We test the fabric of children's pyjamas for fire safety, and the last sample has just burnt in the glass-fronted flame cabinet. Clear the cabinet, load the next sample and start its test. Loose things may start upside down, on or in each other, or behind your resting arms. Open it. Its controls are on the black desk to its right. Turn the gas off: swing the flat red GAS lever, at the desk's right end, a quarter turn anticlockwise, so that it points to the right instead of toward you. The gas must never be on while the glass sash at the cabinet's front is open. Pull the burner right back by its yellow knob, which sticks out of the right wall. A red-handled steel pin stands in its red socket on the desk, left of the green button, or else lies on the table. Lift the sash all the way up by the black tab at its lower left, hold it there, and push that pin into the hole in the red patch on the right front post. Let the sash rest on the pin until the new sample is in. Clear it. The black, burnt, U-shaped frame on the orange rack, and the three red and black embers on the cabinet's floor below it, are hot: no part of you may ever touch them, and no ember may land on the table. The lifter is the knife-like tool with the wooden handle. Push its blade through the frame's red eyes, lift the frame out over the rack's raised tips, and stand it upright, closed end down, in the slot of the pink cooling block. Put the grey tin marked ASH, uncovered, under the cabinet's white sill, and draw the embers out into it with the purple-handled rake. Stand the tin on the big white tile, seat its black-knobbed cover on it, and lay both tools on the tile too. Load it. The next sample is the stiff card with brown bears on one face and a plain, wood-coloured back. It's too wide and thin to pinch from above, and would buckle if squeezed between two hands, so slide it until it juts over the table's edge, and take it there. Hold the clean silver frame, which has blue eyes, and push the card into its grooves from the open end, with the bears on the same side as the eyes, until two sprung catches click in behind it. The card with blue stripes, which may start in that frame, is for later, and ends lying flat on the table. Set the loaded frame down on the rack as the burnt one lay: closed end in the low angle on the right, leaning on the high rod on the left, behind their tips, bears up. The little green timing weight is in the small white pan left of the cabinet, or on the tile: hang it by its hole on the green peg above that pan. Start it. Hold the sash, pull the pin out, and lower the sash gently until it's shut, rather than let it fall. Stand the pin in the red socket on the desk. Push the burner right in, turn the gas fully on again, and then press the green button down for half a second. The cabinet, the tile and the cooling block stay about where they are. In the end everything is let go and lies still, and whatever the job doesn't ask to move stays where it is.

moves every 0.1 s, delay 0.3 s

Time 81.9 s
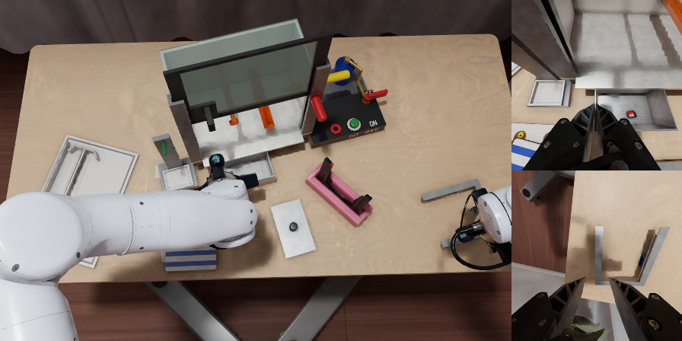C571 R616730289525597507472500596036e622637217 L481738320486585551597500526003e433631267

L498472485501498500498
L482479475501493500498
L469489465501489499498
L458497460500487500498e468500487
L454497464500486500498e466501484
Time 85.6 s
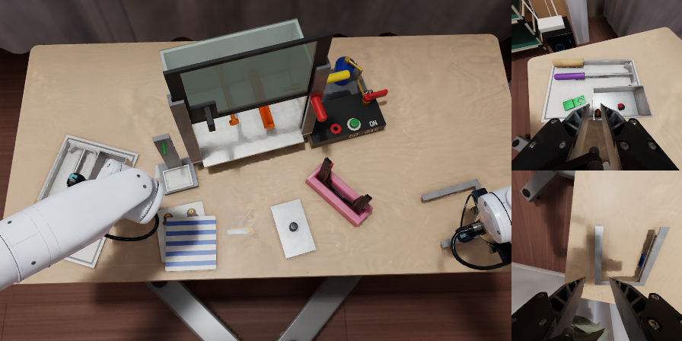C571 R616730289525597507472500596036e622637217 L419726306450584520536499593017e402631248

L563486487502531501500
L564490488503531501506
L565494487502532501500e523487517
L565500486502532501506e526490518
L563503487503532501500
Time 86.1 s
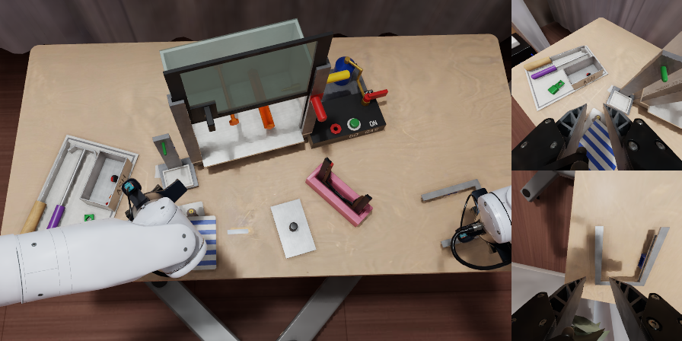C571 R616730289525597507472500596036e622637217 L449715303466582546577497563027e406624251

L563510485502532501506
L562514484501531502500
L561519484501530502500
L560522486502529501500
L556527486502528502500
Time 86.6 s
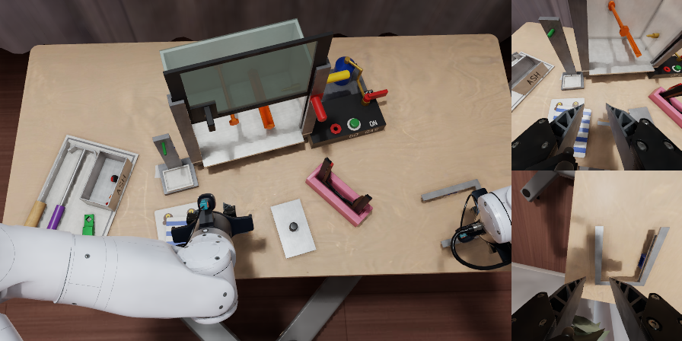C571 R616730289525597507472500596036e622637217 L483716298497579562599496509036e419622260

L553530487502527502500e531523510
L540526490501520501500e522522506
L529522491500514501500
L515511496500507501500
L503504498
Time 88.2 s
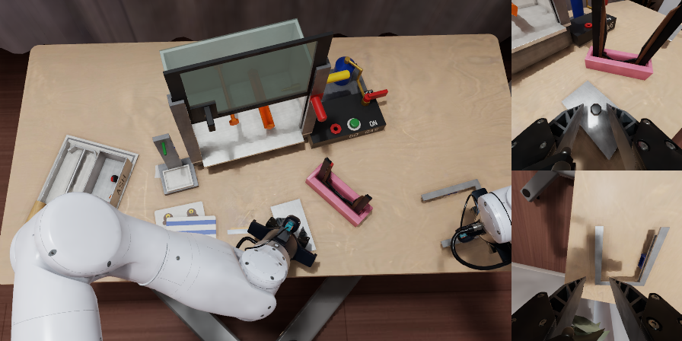C571 R616730289525597507472500596036e622637217 L520742296532576556587500450037e442638269

L500501500500500500484
L500501500500500500484
L500501500500500500484
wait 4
L499486500
L498472500
L482469506501503499490
L464475510501506499490
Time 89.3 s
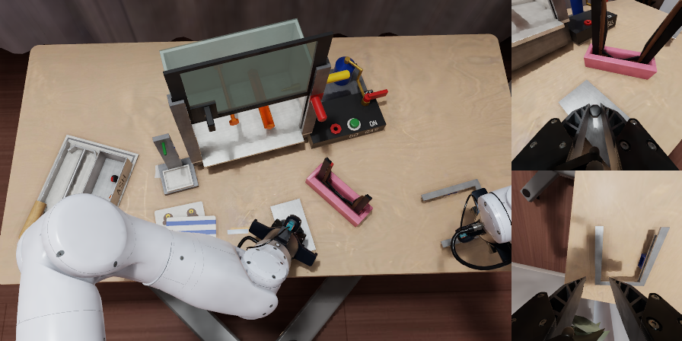C571 R616730289525597507472500596036e622637217 L520743296532577556587500450017e441638269

L445482513501506501490
L439484513501508501490
L436487513501508501490e441476470
L435488513501508500490e444481464
L435489512500507500490
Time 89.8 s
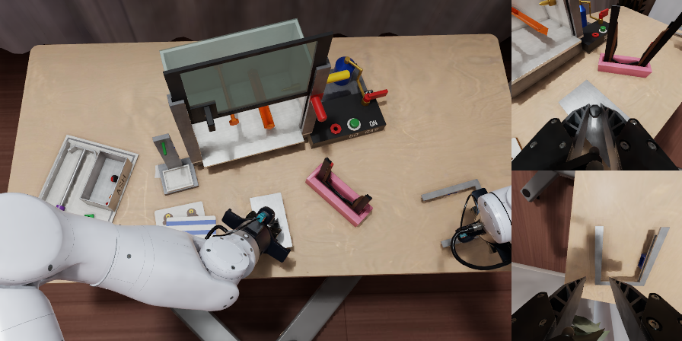C571 R616730289525597507472500596036e622637217 L505732298538577552581499441017e426626264

L434489514501507501490
L435489516501508500490
L434491515501507500490
L434493516502506501490e474499468
L436493516501507500490e479504473
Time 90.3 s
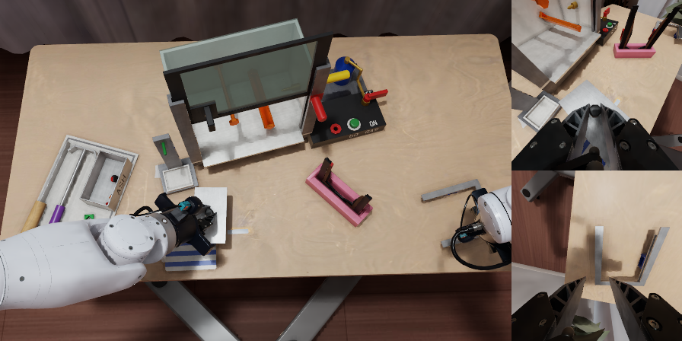C571 R616730289525597507472500596036e622637217 L474727300548577543568499427017e403616246

L436494518501506500490
L435495520502505501490
L436497519501505501490
L437499520501504501490
L438502520501503501490
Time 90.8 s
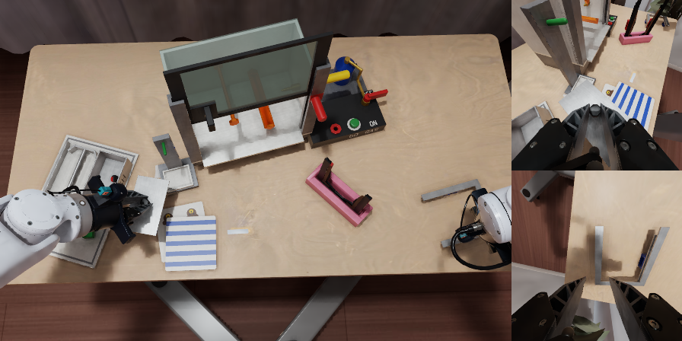C571 R616730289525597507472500596036e622637217 L442724305554576535556499417017e394616234

L441502522500503501490
L452502518
L464503515501501501490e505524510
L483502507e502516504
L495501504
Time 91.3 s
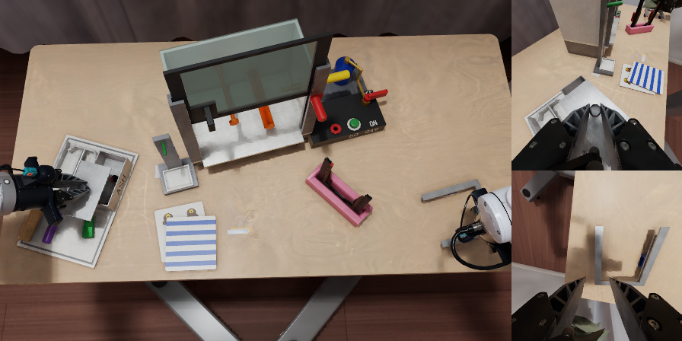C571 R616730289525597507472500596036e622637217 L411724313556576531549499413017e395622238

hold
hold
hold
L509501504
L516503506
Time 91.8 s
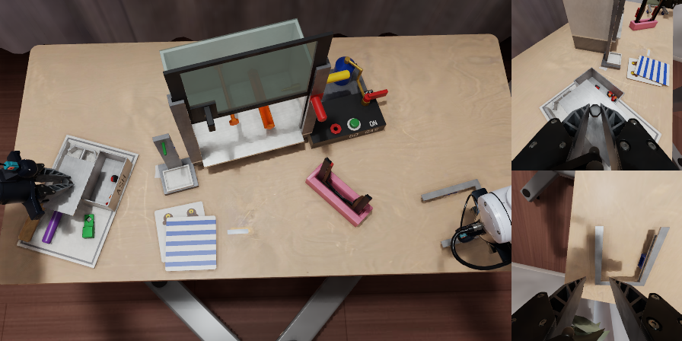C571 R616730289525597507472500596036e622637217 L404724315556577531548500413017e396628240

L522504507
L523504508
L523503508
L523503508
L519504506
L516505505
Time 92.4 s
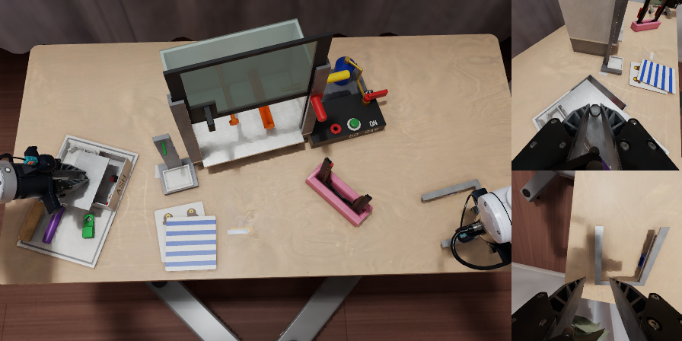C571 R616730289525597507472500596036e622637217 L412726319556577531549500413017e398627242

L508508502
L504509501
L500508500
L500506500
L500503501500499500520
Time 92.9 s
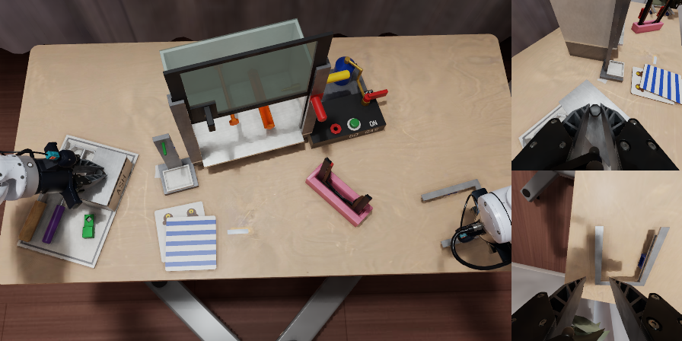C571 R616730289525597507472500596036e622637217 L419729321556576531548500412017e400628245

L501501501500499500520
L501500501500500499515
hold
hold
hold
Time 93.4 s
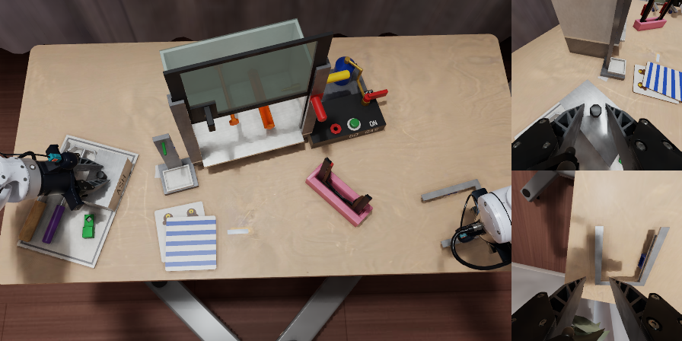C571 R616730289525597507472500596036e622637217 L419731321556576531549500413035e400630246

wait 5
L495486497
L490472494
L498464485500504506508
L512464475498508512508
L531478466497512516517
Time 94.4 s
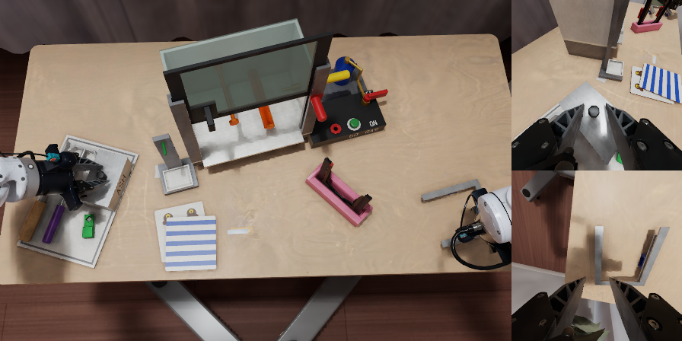C571 R616730289525597507472500596036e622637217 L419728320557576531548499412035e400627245

L539497459497516520513
L542516454495517521518
L539526457495516520513e521486517
L537531456494516519513e525496524
L538531458494515518507
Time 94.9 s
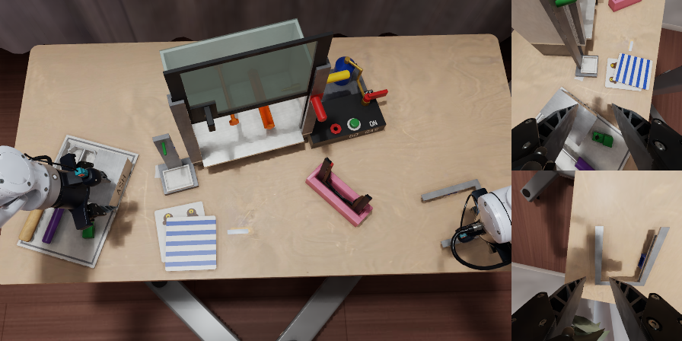C571 R616730289525597507472500596036e622637217 L429721305537591516530505405058e400609239

L530523466496512515500
L523515473497510511500
L512507486498505505500
L505503494
hold
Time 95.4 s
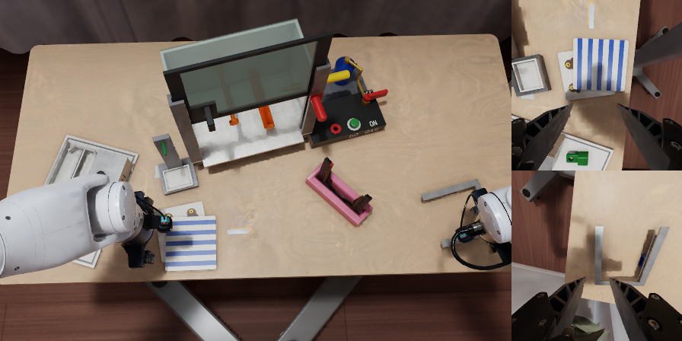C571 R616730289525597507472500596036e622637217 L446734287508600502506502400073e412606251

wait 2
L499513501
L499525501
L500523499
L500516499
L500511500
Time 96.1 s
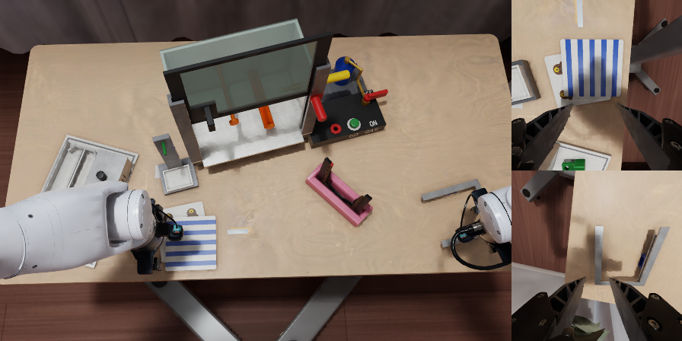C571 R616730289525597507472500596036e622637217 L448739285505600501503501400073e415608254

L500510500
L501505500
L501503501
L501501500
hold
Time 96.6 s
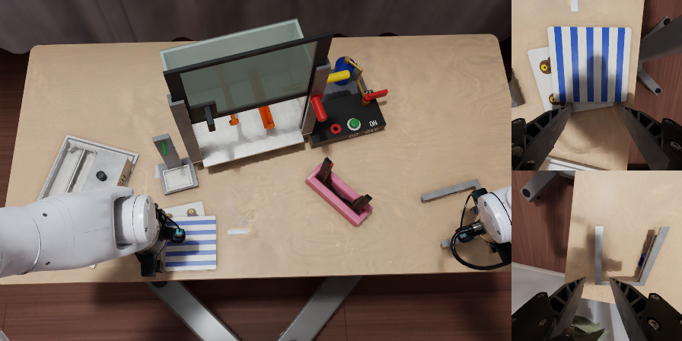C571 R616730289525597507472500596036e622637217 L448745285505600500503500400072e416613257

L500500500
hold
hold
hold
L500503500
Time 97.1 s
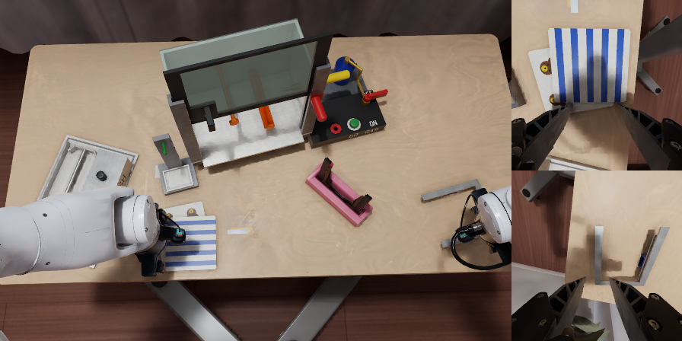C571 R616730289525597507472500596036e622637217 L448745285505600500503500400073e416613257

L500506501499499500500
L500505501
L500504500
L499502499
L499501499
L500500500
